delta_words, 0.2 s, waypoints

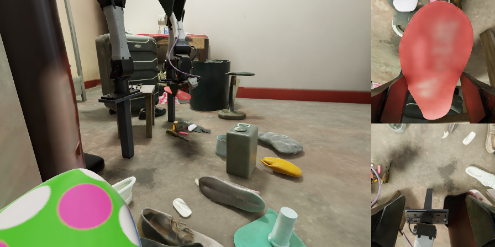R -36 -119 758, 45 88 -14, -31 1 -95, 87. L -32 226 1138, 8 99 10, -73 13 -67, 72. Camera 490, 0 34 94, 100 0 0

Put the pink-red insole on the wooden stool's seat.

R right 0 L left 65 up 44 away 11 tipnear 2 cw 10 tipleft 6 close 40
